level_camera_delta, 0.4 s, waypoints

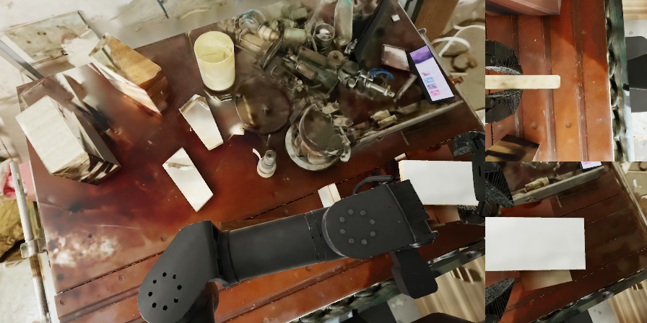R 406 528 97, 18 98 12, -2 12 -99, 94. L 242 659 11, 2 100 -8, -95 0 -30, 19. Camera 765, 0 97 25, 100 0 0

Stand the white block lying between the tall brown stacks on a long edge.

R502528503501500500501 L500523499500500499481
